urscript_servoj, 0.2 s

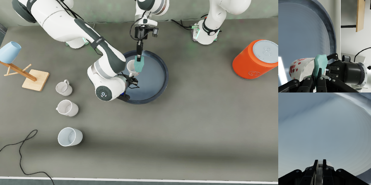R joints 22 40 17 -86 23 102 52, 409 -47 145, -58 23 -78, -38 -92 2, 13. L joints -53 7 -18 -129 82 131 145, 338 3 235, 81 -12 -57, 57 -5 82, 7. Camera 799 40 936, -34 -5 -94, 0 100 -5
servoj([0.3855, 0.6906, 0.2951, -1.4961, 0.4009, 1.7801, 0.9098]) # right
rq_move(218) # right
servoj([-0.9225, 0.1169, -0.3132, -2.2537, 1.4349, 2.2910, 2.5329]) # left
rq_move(235) # left

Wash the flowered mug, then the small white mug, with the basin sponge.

servoj([0.3867, 0.6928, 0.2947, -1.4934, 0.4014, 1.7792, 0.9077]) # right
rq_move(255) # right
servoj([-0.9183, 0.1434, -0.3217, -2.0978, 1.0847, 2.2304, 2.6291]) # left
rq_move(255) # left
